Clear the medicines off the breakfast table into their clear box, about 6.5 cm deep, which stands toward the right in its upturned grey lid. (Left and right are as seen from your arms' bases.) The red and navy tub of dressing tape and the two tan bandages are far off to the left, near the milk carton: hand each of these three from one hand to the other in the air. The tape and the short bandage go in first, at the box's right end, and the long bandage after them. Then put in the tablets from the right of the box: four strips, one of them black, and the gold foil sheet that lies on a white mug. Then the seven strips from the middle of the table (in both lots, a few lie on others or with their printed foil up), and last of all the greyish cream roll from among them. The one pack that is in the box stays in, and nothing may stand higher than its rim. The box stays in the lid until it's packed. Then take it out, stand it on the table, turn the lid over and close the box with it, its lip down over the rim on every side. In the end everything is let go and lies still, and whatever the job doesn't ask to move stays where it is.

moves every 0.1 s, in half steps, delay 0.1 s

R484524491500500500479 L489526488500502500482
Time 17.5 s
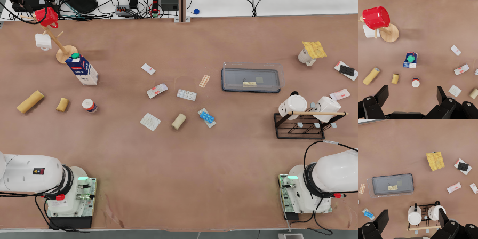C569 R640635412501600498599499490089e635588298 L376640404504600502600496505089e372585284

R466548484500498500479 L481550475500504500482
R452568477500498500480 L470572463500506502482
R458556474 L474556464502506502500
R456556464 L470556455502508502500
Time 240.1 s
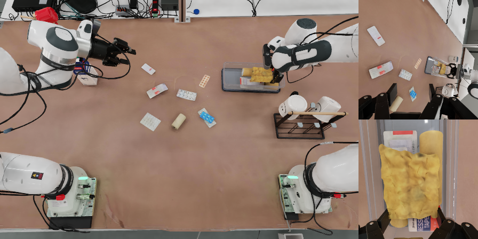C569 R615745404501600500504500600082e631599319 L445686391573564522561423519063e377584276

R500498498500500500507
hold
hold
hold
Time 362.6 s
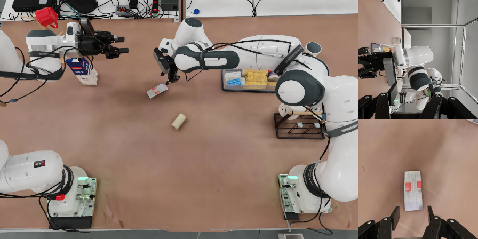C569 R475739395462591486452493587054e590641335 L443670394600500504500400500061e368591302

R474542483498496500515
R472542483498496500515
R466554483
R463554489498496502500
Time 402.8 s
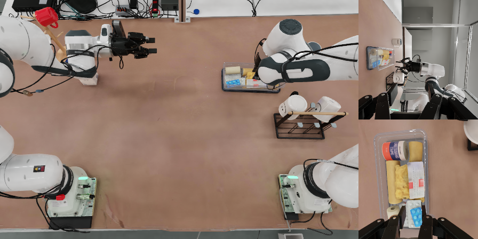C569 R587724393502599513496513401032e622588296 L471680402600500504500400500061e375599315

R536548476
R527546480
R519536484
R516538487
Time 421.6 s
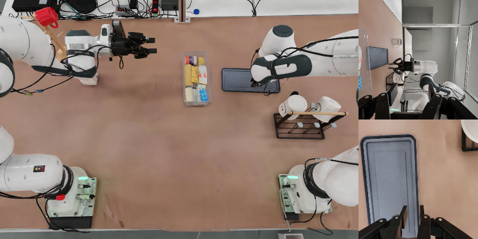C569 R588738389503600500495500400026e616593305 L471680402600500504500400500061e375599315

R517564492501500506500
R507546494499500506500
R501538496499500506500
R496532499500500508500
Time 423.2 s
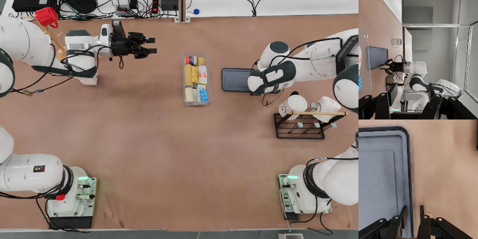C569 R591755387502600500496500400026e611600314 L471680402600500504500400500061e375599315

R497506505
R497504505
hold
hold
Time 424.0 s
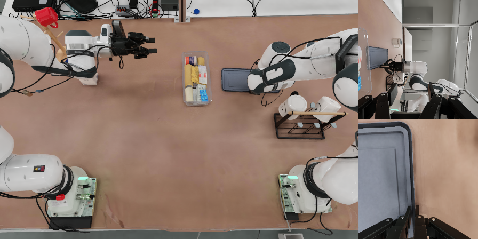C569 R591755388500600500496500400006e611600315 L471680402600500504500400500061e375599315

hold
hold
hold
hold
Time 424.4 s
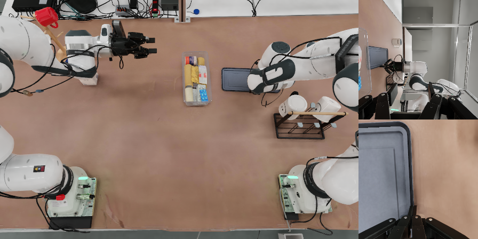C569 R591755387500600500496500400002e611600315 L471680402600500504500400500061e375599315

hold
hold
hold
hold
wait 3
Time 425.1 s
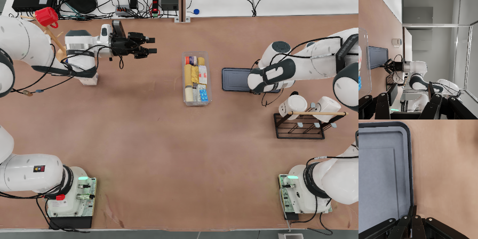C569 R591755387500600500496500400002e612600315 L471680402600500504500400500061e375599315

R498470498 L506502499500500500484
R498440498 L510504500500500500484
R500436498 L510504500500500500484
R495412503504494499498 L515506501
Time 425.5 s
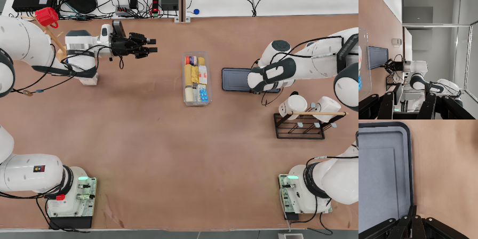C569 R590754387499600498496498400002e612599314 L471680402600500503500400500045e375599315

R491398504504488497498 L515506503
R490402502505486497498 L515506503
R476400505505476497498 L517506505
R465404507505466497498 L517504505
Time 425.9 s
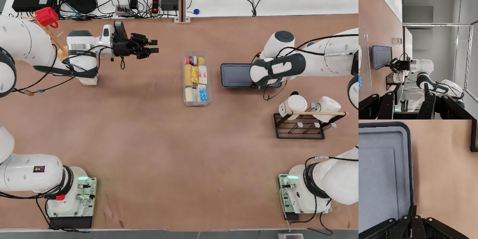C569 R588743388498600498501498400002e615595308 L472681401600500503500400500045e375599316

R469422508505466497498 L517504505
R460428512505460497498 L517504505
R454432516505454495498 L519506504
R447430519503446495498 L519506504
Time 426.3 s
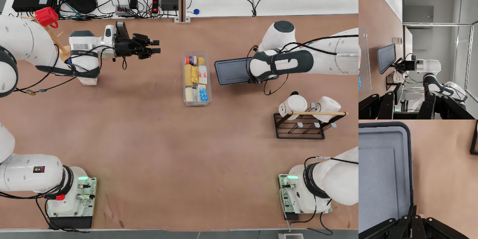C569 R582733390498600498518499402002e617592304 L474681401600501503500400501045e376600316

R441426520505444495498 L521506504
R439424523505444497498 L521506504
R442424524505444497498 L522508506
R442426524505442497498 L522508506
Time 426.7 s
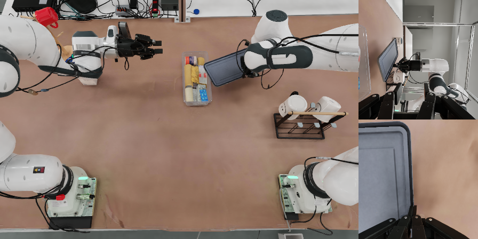C569 R573725392498600498541499409002e617592303 L476682401600501503501400501045e376601317

R444426524507442494498 L522508506
R442428526507444494498 L522508506
R442430526507444494498 L522506506
R441432529507444494498 L522506506
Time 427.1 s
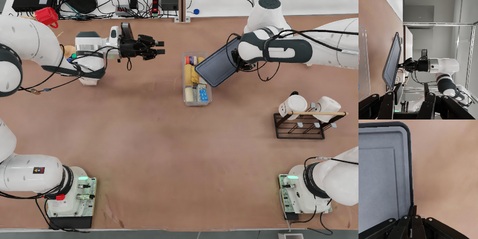C569 R562714395497600497568500427002e616592302 L479683402600501503501400501045e377602318

R441436532507444494498 L522506506
R440438535507444493498 L521506504
R440442537507444493498 L521508504
R439444539507444493498 L521508504
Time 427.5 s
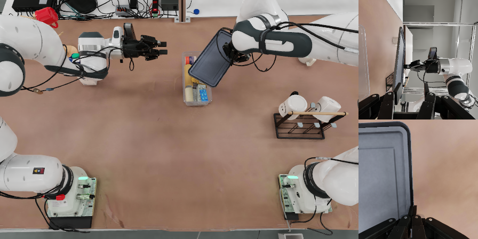C569 R553704396496600497586502450002e614593303 L482684402600501503501400501045e378602319

R437444542507446493498 L522508506
R441448541509448492498 L522506506
R447452539509454492498 L520504506
R456460536509462492498 L517504505
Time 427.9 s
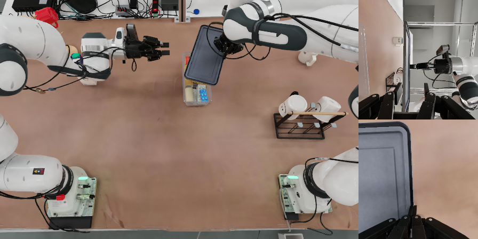C569 R543695399497600497597502475002e611595306 L484685402600501503501400501045e379603320

R473474530507476493498 L513502505
R479478527507480493498 L511502504
R483482526507482493498 L509502504
R482480524509482492498 L509502504
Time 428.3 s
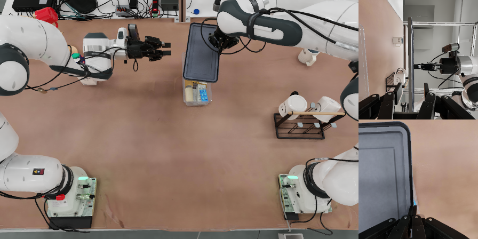C569 R539691401497600497599503488002e609597308 L486686402600501503500400501045e379604321

R484482524509484492498 L509502504
R486482521509486492498 L509502504
R488484521509488492498 L511502504
R488484521509488492498 L511502504
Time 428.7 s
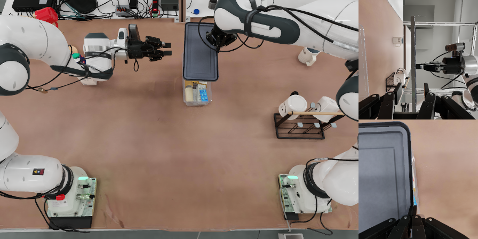C569 R536689402497600497600503498002e608598309 L486686402600500503500400501045e380604321

R488484521509488492498 L509502502
R492488520507492493498 L507500503
R496492519507496493498 L503500504
R499496516507498493498
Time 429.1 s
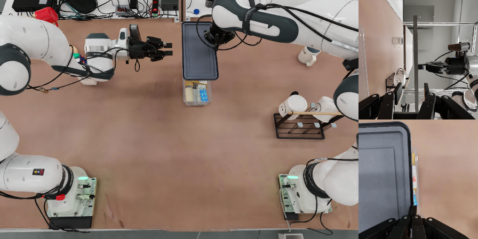C569 R534687403497600496600503503002e607599310 L487686402600500503500400501045e380605322

R501498516509500494498
R503496516509500494498
R503496514509500494498
R500496512507500494498
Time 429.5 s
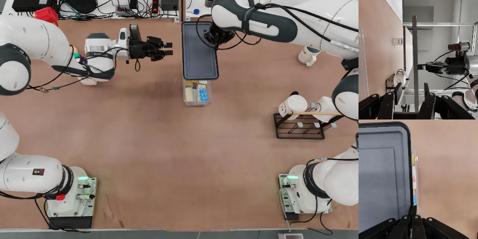C569 R534687403498600497600502504002e607600311 L487686403600500504500400500045e380605322

R498496509505502497498
R497498507
R499502506
R501502506
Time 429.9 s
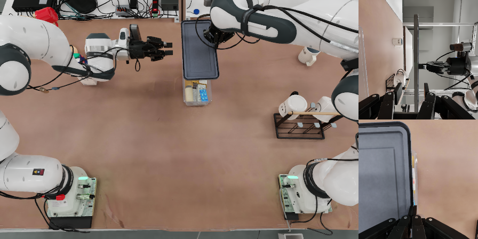C569 R534686404500600499600500505002e606600310 L487686403600500504500400500045e380605322

R501504506
hold
hold
hold
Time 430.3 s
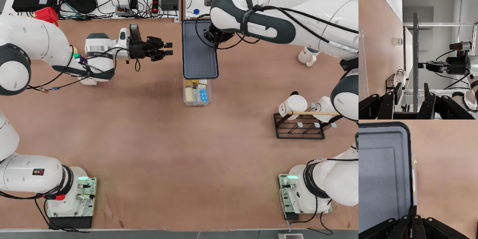C569 R534687405500600500600500503002e606600311 L487686403600500504500400500045e380605322

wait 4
L518500500
L535498503
L535500501
L541500502
L539502502
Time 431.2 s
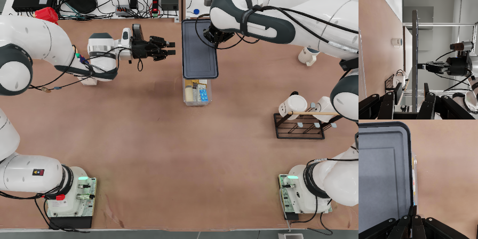C569 R534687405500600500600500503002e606600311 L491686403600500504500400500045e381605322

L536502505
L526500505
L523500503
L519500504
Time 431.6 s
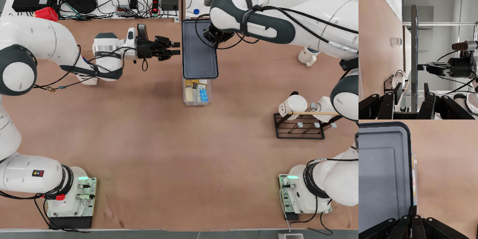C569 R534687405500600500600500503002e606600311 L496686403600500504500400500045e383607323

L521500504
L521500502
L523500501
L523500501
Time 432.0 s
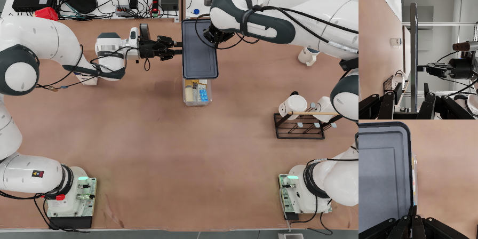C569 R534687405500600500600500503002e606600311 L498686403600500504500400500045e384607324

L517500503
L511500502
L505500503
hold
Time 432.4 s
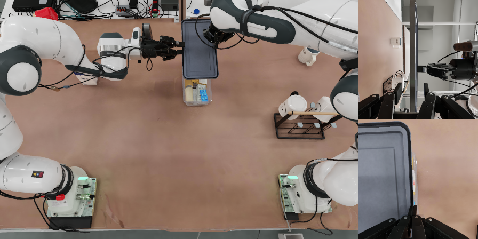C569 R534687405500600500600500503002e606600311 L501686403600500504500400500045e385608324

L502500502498500500460
L502498500498500500460
L502498500498500500460
L502500500498500500472
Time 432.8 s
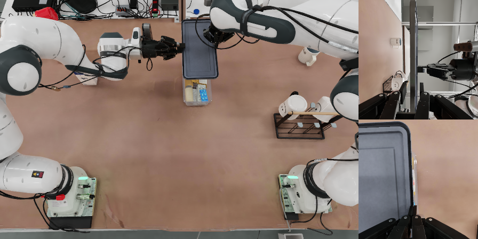C569 R534687405500600500600500503002e606600311 L501686404600500504500400500028e385608324

L502500500498500500488
L502500500498500500491
L500500500498500500491
L500500500498500500491
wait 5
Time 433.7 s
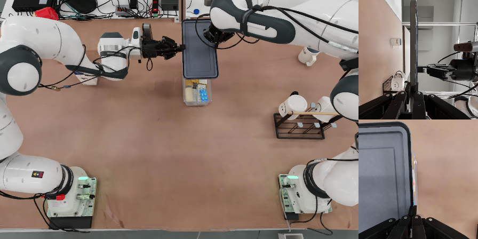C569 R534687405500600500600500503002e606600311 L501686404600500504500400500010e385608324

hold
hold
hold
R500498498500500500524
R500498498500500500524
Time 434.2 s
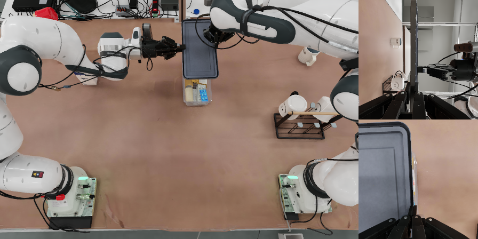C569 R534687405500600500600500503002e606600311 L501686404600500504500400501010e385608324

R500498498500500500524
R500498498500500500511
L496498503
L496498503
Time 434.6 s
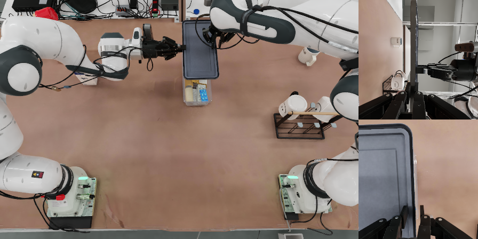C569 R534687405500600500600500503026e606600311 L501686403600501504500400501010e385608324

L498496500
hold
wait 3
R519478492499500504500
R536454486500500510500
